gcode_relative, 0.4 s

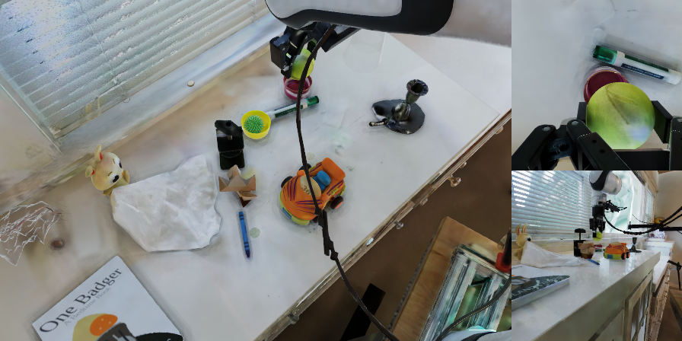R 544 -278 91, 2 0 -100, 27 96 0, 61. Camera 323 208 666, 25 -38 -89, -84 -55 0

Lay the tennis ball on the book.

G91 G1 X4.2 Y95.0 Z56.9 A0.0 B-0.3 C-0.2 S21.7
